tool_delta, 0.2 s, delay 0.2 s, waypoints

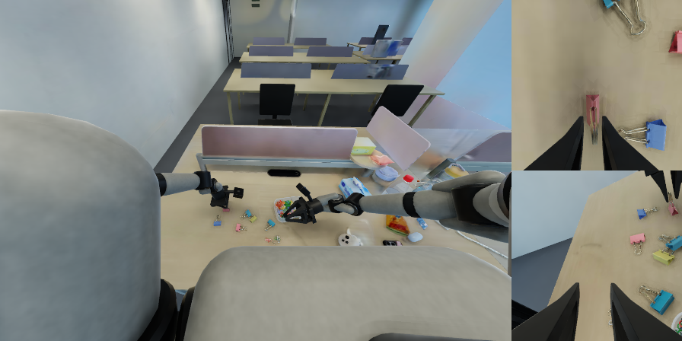R 125 551 292, -93 26 -25, -10 48 87, 26. L -143 643 399, 18 98 0, -1 0 -100, 16. Base. Camera 689, 0 71 71, 100 0 0

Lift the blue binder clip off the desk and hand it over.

R501501500500500500499 L506498481500500499501 B500500500
